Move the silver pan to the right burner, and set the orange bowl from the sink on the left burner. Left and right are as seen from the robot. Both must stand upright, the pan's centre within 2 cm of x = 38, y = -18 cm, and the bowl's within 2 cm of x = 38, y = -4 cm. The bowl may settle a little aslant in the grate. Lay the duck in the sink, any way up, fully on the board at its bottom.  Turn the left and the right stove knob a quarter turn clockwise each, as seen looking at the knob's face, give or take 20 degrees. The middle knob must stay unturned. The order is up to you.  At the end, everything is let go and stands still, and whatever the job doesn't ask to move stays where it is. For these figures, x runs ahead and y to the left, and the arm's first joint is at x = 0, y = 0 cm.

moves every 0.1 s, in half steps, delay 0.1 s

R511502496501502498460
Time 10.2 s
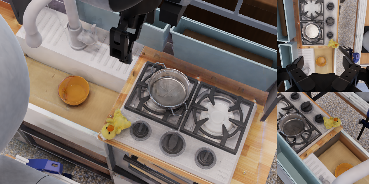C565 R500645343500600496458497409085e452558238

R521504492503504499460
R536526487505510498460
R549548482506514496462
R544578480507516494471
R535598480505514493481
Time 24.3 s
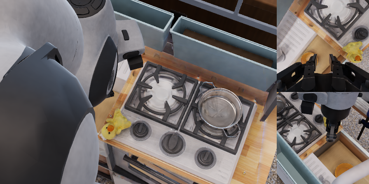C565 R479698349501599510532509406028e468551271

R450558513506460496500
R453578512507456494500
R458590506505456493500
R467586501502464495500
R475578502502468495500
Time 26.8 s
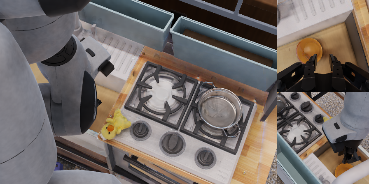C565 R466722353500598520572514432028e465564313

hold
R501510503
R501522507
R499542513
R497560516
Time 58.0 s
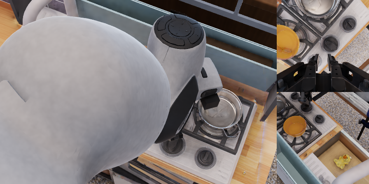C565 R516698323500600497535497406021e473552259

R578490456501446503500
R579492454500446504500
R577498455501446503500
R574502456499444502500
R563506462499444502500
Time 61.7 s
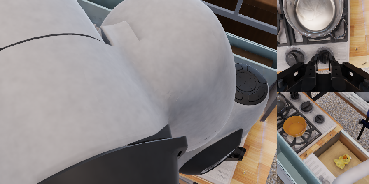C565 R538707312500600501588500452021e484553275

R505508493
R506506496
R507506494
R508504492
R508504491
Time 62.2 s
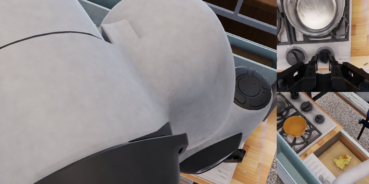C565 R537708312498600502588502452021e484553276

R510504491
R510504491
R509504495
R507502499
R504500500
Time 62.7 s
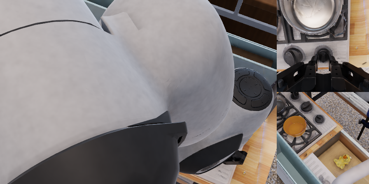C565 R538708311499600500588501453021e484553277

hold
hold
hold
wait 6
R497500501502500501479
R497500501502500501479
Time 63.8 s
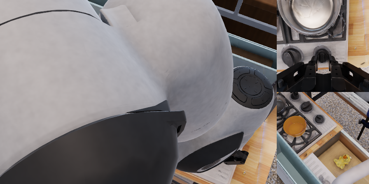C565 R539708311499600500588501453017e484553278

R497500501502500501483
R503500499501502498491
R503500499501502498492
R503500499501502498492
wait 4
R503500499501514498492
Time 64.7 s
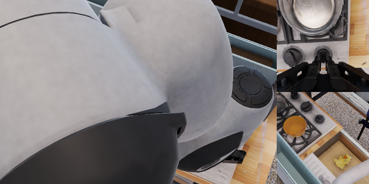C565 R538708311499600500588501453009e484553278

R503500499501526498492
R503500499501548498492
R503500499501564498492
R503500499501576498492
R503500499501582498492
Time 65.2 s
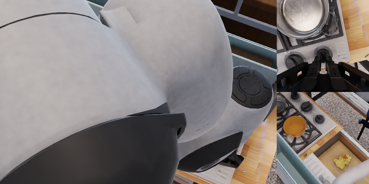C565 R538708311499600500570501428009e484553278

R503500499501584498492
R503500499501586498492
R503500499501586498492
R503500497501586498492
R503500497501586498492
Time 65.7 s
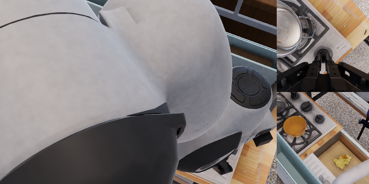C565 R538708312499600500521501402009e484553278

R503500497501586498492
R503500497501584498492
R503500497501584498492
R503500497501572498492
R503500497501560498492
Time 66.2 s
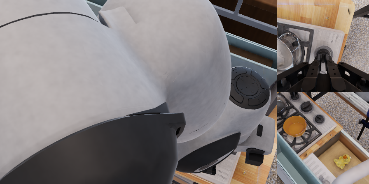C565 R538708312500600501468501405009e484553278

R503500497498538499492
R503500497498520499492
R503500497498508499492
R503500497
R503500497
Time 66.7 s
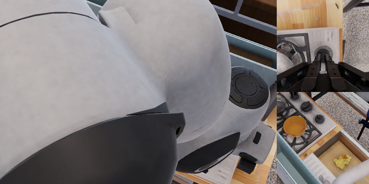C565 R538708312500600501453501412009e484553278

R503500497
R503500497
R503500497
R503500497
R503500497
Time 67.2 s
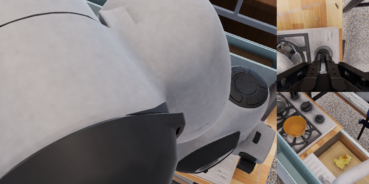C565 R538708312500600501453501412009e484553278

R503500497
R503500497
R503500497
R503498497500500500514
R503498497500500500513
R503498497500500500512
hold
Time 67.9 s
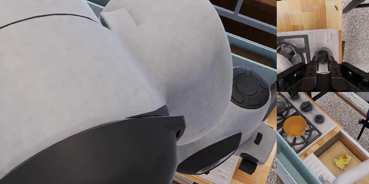C565 R539708311501600500452501412021e484553277

R490486507
R490472509
R483438514
R475408522505502504500
R458378545509504504540
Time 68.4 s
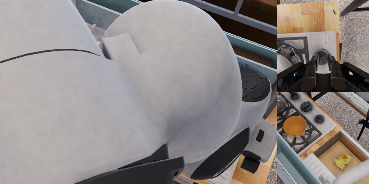C565 R539704310501600496454497411021e482553267

R443360565510502502540
R433364573511502500540
R430376570509500500540
R440406552506500501540
R450434535504500502534
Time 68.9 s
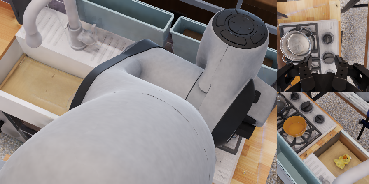C565 R531682321503600499453501412060e472555243

R462462521502500505525
R470482513502500505516
R474492510501500507508
R476496509501500507500
R476498509501500507500
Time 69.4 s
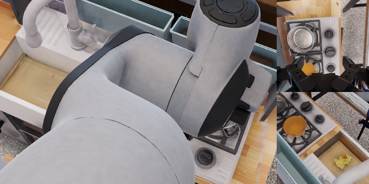C565 R529678323503600500453502412085e469557237

R476498509501500507500
R478496510
R483498508
R490498507
R495500502
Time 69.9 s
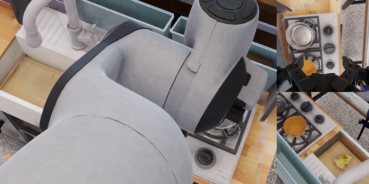C565 R527677324501600500452501412085e469557237

hold
hold
hold
hold
hold
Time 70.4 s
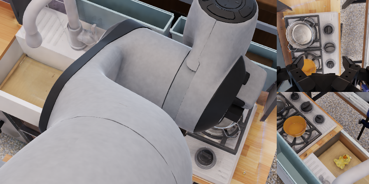C565 R526677324500600501452501412085e469558236

hold
hold
hold
hold
hold
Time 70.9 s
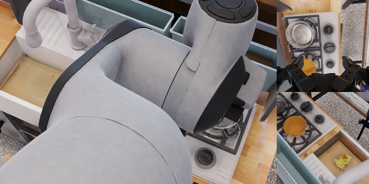C565 R526677324500600500453501412085e469558236

hold
hold
hold
hold
hold
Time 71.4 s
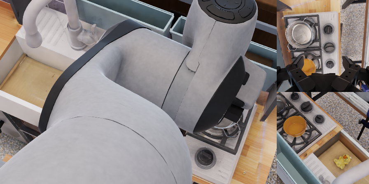C565 R526677324500600500453500412085e469558236

done
